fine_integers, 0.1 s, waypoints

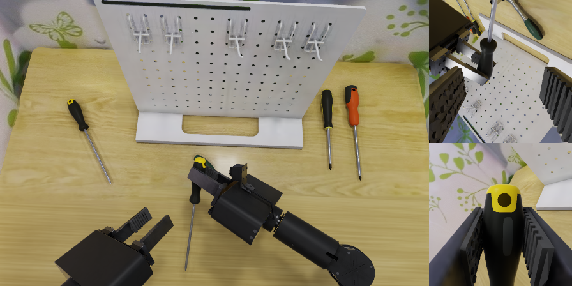R 499 -93 157, 57 81 -17, 40 -45 -80, 25. L 418 -13 163, 65 -63 -43, 26 72 -65, 53. Camera 399 -104 669, 29 -3 -96, -3 -100 2
49876,-9276,15678,-18280,-102,-8933,2489,41829,-1346,16255,-341,21641,-9631,5339

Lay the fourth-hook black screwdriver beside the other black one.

46870,-4742,14618,-17357,-293,-5834,0,42033,-1070,16169,-374,21650,-9688,5372
